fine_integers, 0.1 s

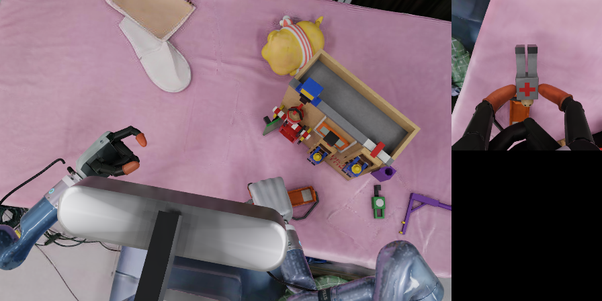R 302 -99 71, 1 1 -100, 87 49 1, 27, tips 28 104 114, 23 126 139, 4 69 73, -14 77 67, -32 79 67. L 334 159 311, 9 -91 42, 95 -4 -30, 35, tips -17 92 120, -3 123 150, 7 71 81, 25 77 72, 45 80 77. Camera 228 -36 1111, 18 4 -98, 20 -98 0
30236,-9878,7125,15833,27079,186,2736,2827,10365,11436,2260,12639,13895,365,6889,7333,-1360,7743,6749,-3249,7943,6740,33449,15906,31135,6998,10905,-15846,3499,-1737,9214,12045,-261,12280,14957,704,7141,8072,2472,7681,7156,4512,7966,7710

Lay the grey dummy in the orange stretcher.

30816,-12783,7732,16123,26773,207,0,2828,10360,11446,2260,12562,13877,365,6889,7333,-1360,7743,6749,-3248,7945,6726,33454,15896,31128,6996,10901,-15846,4049,-1741,9259,11980,-258,12213,14939,704,7141,8072,2474,7678,7166,4512,7966,7708
